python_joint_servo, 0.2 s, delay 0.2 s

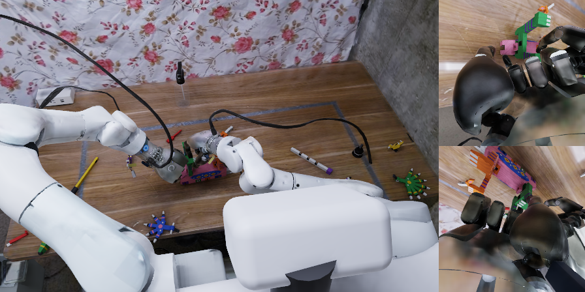R joints -20 -25 -68 -121 -59 -53 54, 493 107 144, -1 33 -94, -99 -10 -3, 17, tips 3 -158 236, 4 -184 238, 9 -149 145, 31 -152 139, 49 -153 126. L joints -67 46 155 -106 90 -16 34, 492 190 117, 59 7 -80, -29 -91 -30, 21, tips -31 155 225, -30 185 222, -17 158 128, 3 162 122, 21 171 111. Camera -174 120 1060, 61 -9 -78, -15 -99 0
right.servo_j([-0.355, -0.438, -1.179, -2.108, -1.031, -0.930, 0.939])
right.gripper.move(0.017)
right.move_thumb(0.003, -0.158, 0.236)
right.move_index(0.004, -0.184, 0.238)
right.move_middle(0.009, -0.149, 0.145)
right.move_ring(0.031, -0.152, 0.139)
right.move_little(0.049, -0.153, 0.126)
left.servo_j([-1.166, 0.797, 2.703, -1.846, 1.567, -0.283, 0.598])
left.gripper.move(0.021)
left.move_thumb(-0.031, 0.155, 0.225)
left.move_index(-0.030, 0.185, 0.222)
left.move_middle(-0.017, 0.158, 0.128)
left.move_ring(0.003, 0.162, 0.122)
left.move_little(0.021, 0.171, 0.111)

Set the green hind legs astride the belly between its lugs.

right.servo_j([-0.353, -0.440, -1.180, -2.114, -1.037, -0.934, 0.954])
right.gripper.move(0.000)
left.gripper.move(0.024)
left.move_thumb(-0.031, 0.156, 0.224)
